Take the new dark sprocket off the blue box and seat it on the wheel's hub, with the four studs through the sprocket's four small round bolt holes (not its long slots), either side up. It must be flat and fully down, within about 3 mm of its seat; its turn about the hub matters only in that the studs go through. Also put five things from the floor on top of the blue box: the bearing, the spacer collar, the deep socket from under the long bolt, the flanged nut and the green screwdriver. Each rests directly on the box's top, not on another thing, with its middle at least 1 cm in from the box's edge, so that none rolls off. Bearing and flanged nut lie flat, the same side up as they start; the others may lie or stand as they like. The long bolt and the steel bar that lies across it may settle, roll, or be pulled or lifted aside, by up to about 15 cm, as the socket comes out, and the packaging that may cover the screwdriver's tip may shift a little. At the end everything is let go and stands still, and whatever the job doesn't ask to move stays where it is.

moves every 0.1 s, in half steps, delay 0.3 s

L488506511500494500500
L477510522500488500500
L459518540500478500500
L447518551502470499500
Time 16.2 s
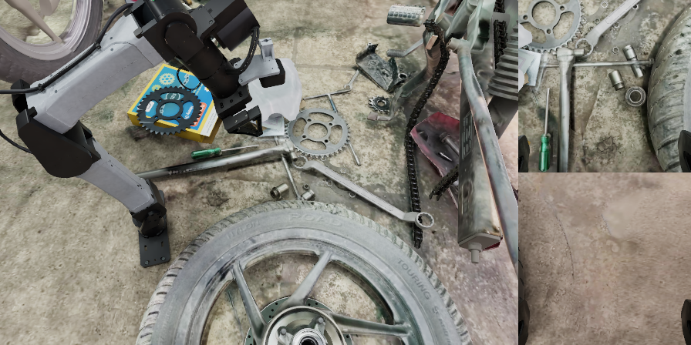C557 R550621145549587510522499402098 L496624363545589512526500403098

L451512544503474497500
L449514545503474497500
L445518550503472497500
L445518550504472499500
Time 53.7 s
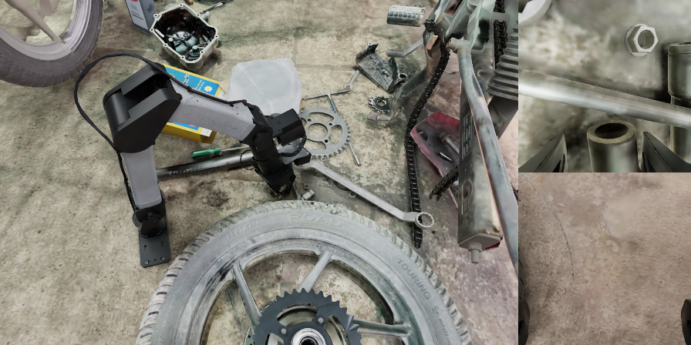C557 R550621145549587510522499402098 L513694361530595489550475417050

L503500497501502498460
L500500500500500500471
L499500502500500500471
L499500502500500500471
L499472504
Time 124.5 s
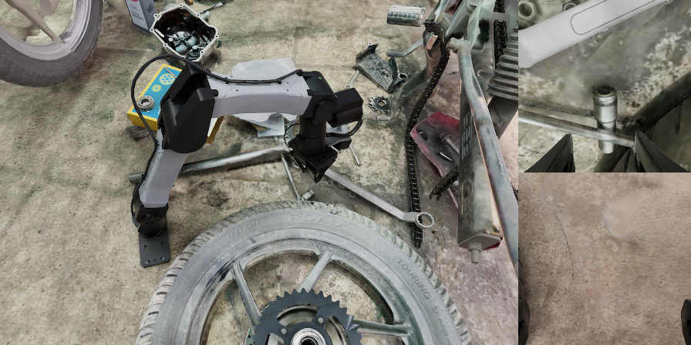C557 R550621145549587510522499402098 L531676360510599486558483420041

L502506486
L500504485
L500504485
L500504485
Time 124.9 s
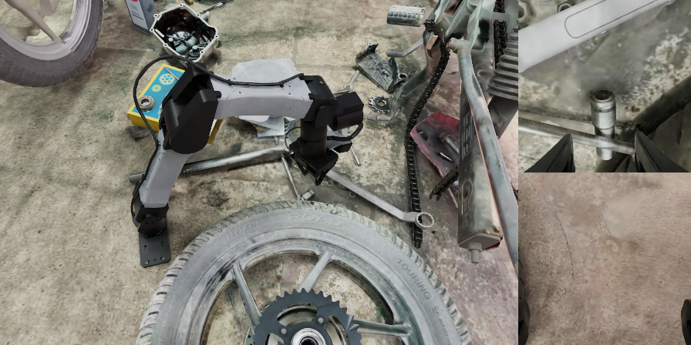C557 R550621145549587510522499402098 L532678359510599486558483420041

L502502488
L502502488
L502502486
L502502486
L502502486
L502502488
L502502488
L501502490
L500502492
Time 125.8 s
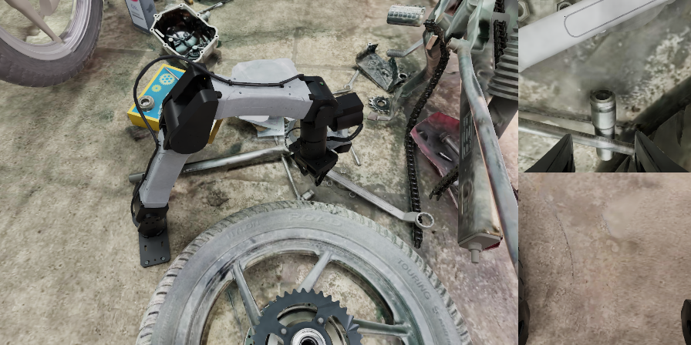C557 R550621145549587510522499402098 L532678359510599486558483420041

L500502492
L500502494
hold
hold
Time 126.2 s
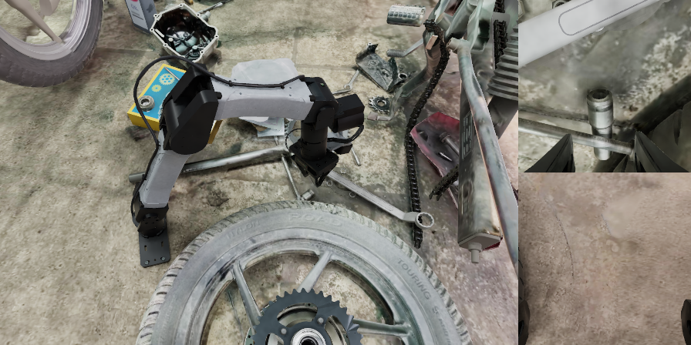C557 R550621145549587510522499402098 L532678358510599486558483420041

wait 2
L499514498500500506500
L495528496502500513500
L492546493503498520500
L493546496506498523500
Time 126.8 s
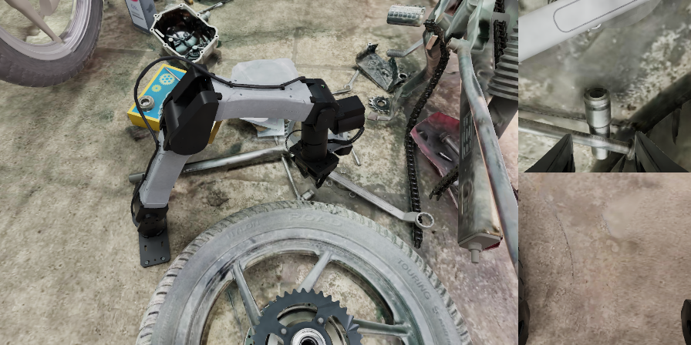C557 R550621145549587510522499402098 L532678357509599486558483420041

L495528503506498516500
L502520509508498509496
L509512513508498500500
L509508511509498498500
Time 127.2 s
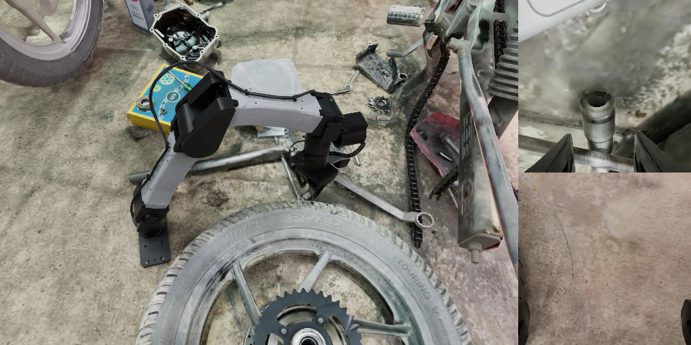C557 R550621145549587510522499402098 L530686355500599484560487421041

L506514508506500500500
L502516507
L498520508
L496520507
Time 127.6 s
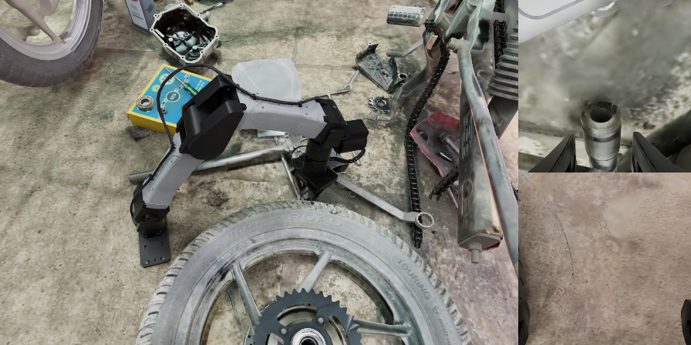C557 R550621145549587510522499402098 L530690354496599485561490421038

L496514507
L502510507506500500500
L510510509507500496500
L506506508505500497500
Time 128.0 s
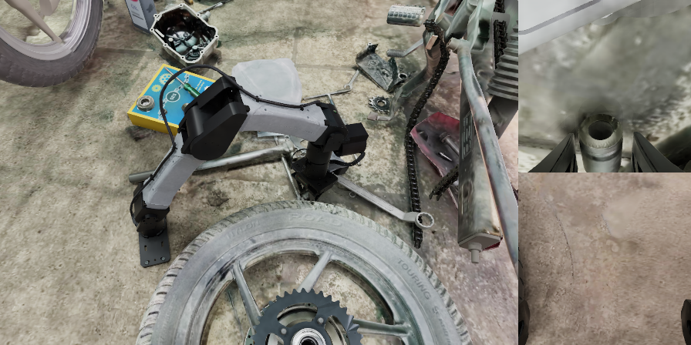C557 R550621145549587510522499402098 L530693354496599485561490421038

L500504508
L498502508
L498502508
L498502508
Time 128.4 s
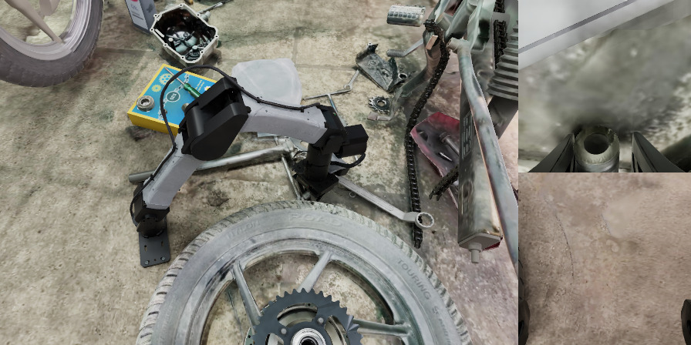C557 R550621145549587510522499402098 L532694354498599485561489421038

L498502508
L498502508
L498500508
L498500506
L499500504
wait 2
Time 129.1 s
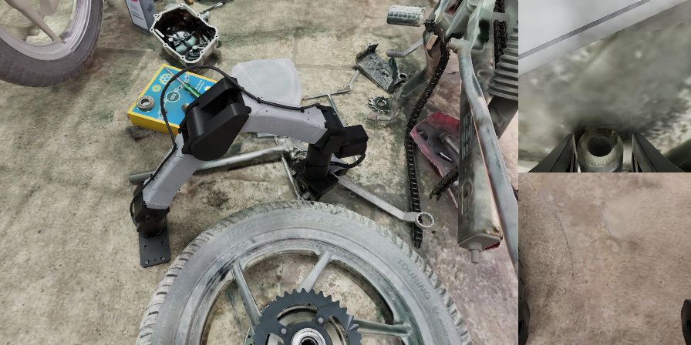C557 R550621145549587510522499402098 L531695355498599486561491421038

L499500504502500501462
L499500502502500501462
L499498502500500500476
L499498502500500500476
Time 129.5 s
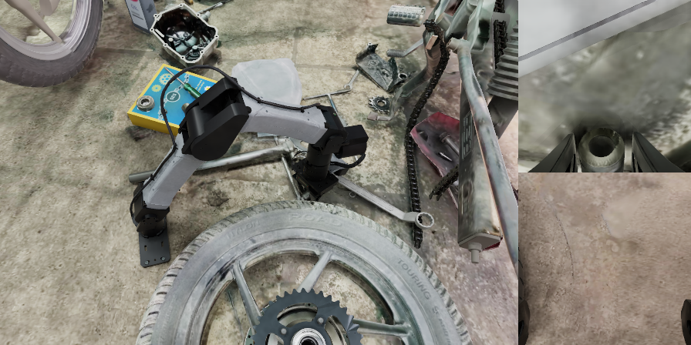C557 R550621145549587510522499402098 L531695355497599487561491421038

L499500502500500500476
L508492507507500492490
L515486513513500485490
L523480521517500478490
L533474529523500473490
L542470535525500472490
L552466543527500473490
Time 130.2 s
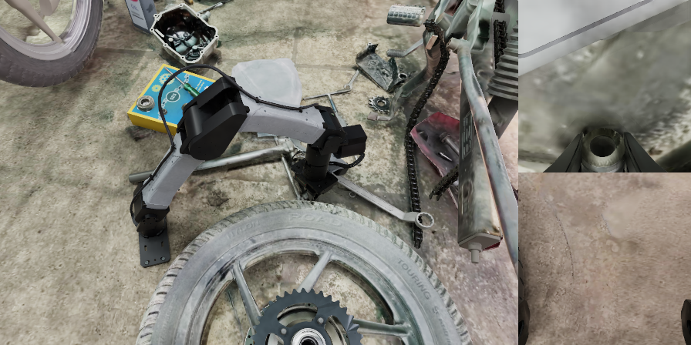C557 R550621145549587510522499402098 L531695355500599488560490421026

L560450549530498469490
L558432551531498467490
L545392545526494470490
L536352542522488475490
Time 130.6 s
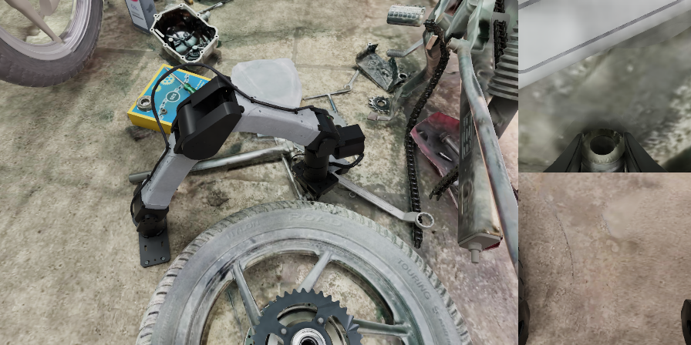C557 R550621145549587510522499402098 L534695356507599493559490420026

L531356534518490476490
L505348552515480471490
L469354564507468475490
L468374557505472476490
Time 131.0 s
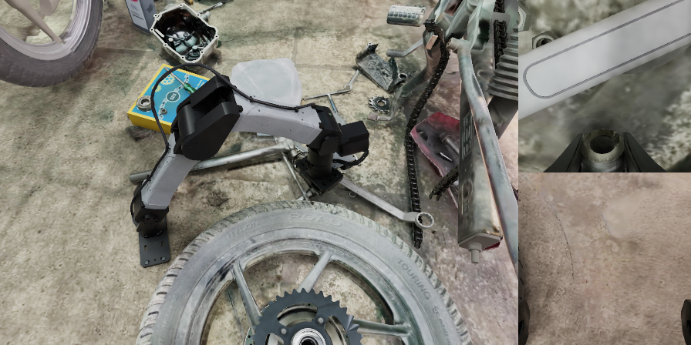C557 R550621145549587510522499402098 L537690359510599500560494420026

L456400562506470481490
L443430558504472487490
L428444560503470490490
L447444551503476489490
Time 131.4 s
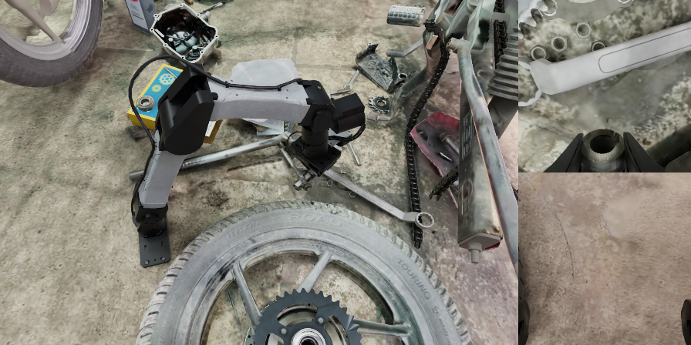C557 R550621145549587510522499402098 L534677366516599504568492427026

L450440548503476489490
L443446544501476490490
L429452548498472491490
L445456536500478492490
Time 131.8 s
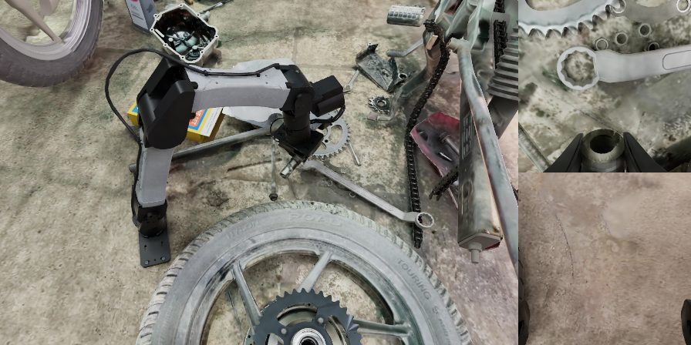C557 R550621145549587510522499402098 L524674374516599505578491438026

L449456533499478489490
L444458533499478489490
L429456543497472491490
L449456531498480491490
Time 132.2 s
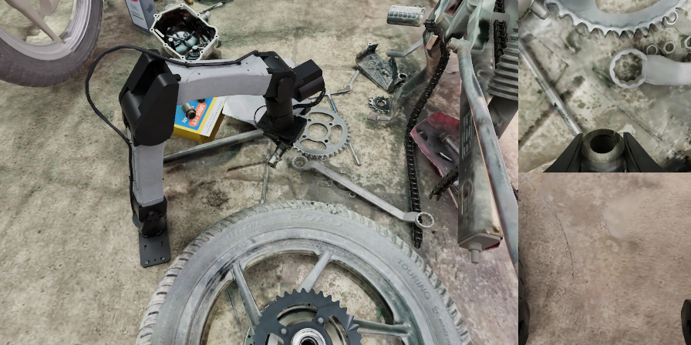C557 R550621145549587510522499402098 L515672381514599507585491448026

L452458527499480489490
L445462530497478489490
L430460540497472491490
L450460529499480489490
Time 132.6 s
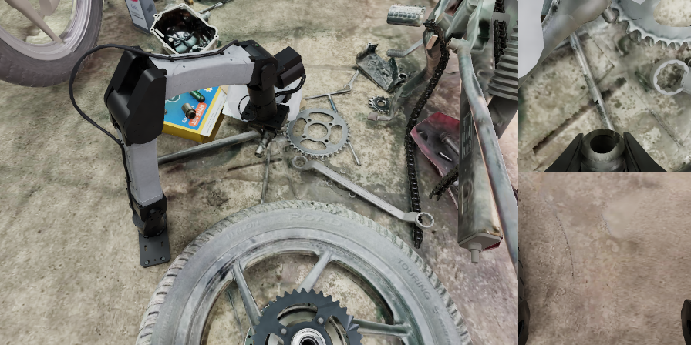C557 R550621145549587510522499402098 L505670388513599508591492460026

L453462526499480489490
L446464528497478489490
L432464538497474489490
L451464525501480490490
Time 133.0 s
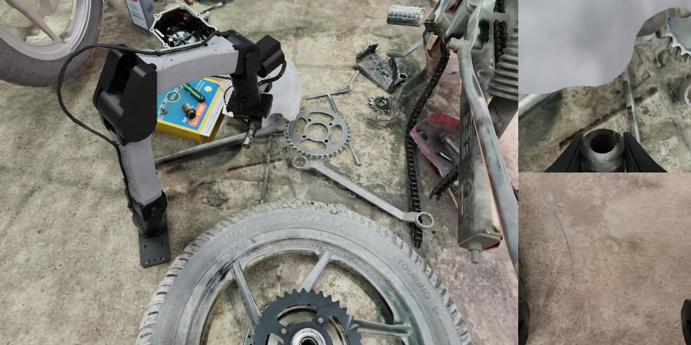C557 R550621145549587510522499402098 L495669395511599508596491472026

L453464524501482490490
L448466526499480489490
L432464538498474491490
L454464530503482490490
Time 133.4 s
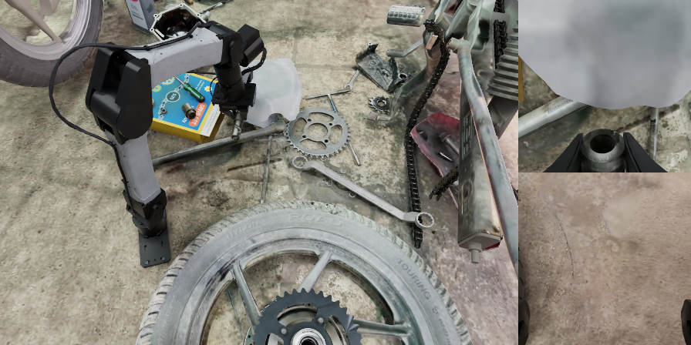C557 R550621145549587510522499402098 L485668402511599507599490486026

L459462532503484490490
L455462539503482489490
L440460553503476489490
L460466542505484491490
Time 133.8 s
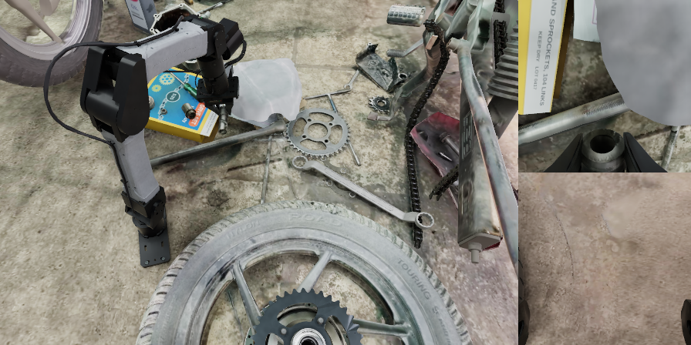C557 R550621145549587510522499402098 L475669406509599505600491500026

L463470541502484492490
L458472544500482492490
L442472556502474492490
L458472544504482493490
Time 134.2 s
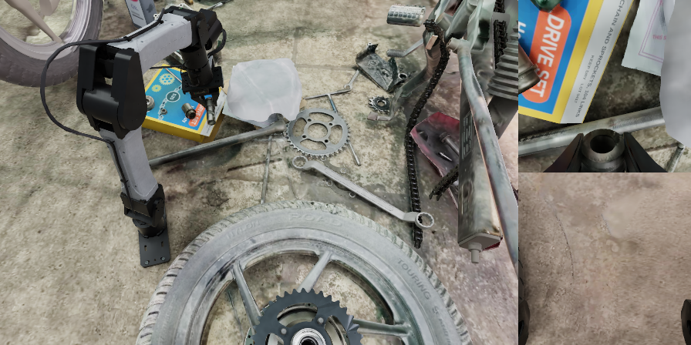C557 R550621145549587510522499402098 L465667412509599505599490513026

L458472542504482493490
L453472545502480492490
L439474557502474492490
L456476543504480493490
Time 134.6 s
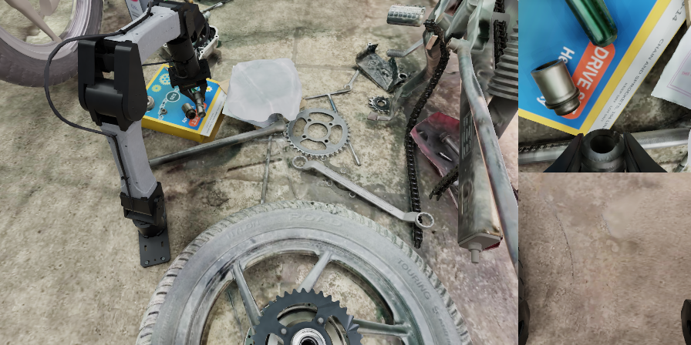C557 R550621145549587510522499402098 L456667419508600504596491526026

L458474542504480493490
L453472545504478493490
L437472558504470493490
L454476543504476495490
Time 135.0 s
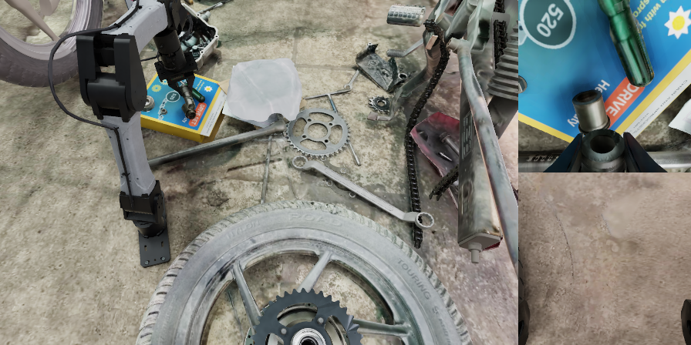C557 R550621145549587510522499402098 L446667425507600503593492537026

L456476543504476495490
L451474546504476495490
L435476558506470495490
L451478540506476495490
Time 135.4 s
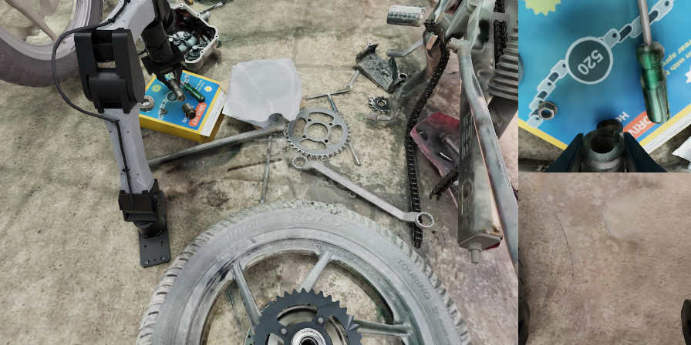C557 R550621145549587510522499402098 L437667432507600501587493549026

L458498536505478497490
L461510534503480497490
L460514536503480497490
L470522524505484497490
